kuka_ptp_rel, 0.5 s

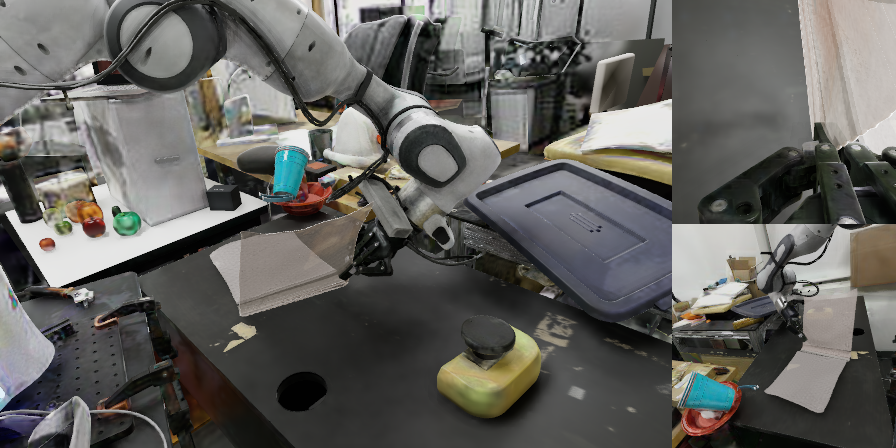R joints -10 62 -2 -67 16 84 -17, 546 -36 43, -64 37 -68, 14 92 38, 5. Camera 224 -651 477, 41 81 -43, 87 -49 -9

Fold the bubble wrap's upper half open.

PTP_REL {A1 0.26, A2 0.26, A3 -0.55, A4 0.41, A5 0.57, A6 -0.39, A7 -0.31}
GRIP(0.2)
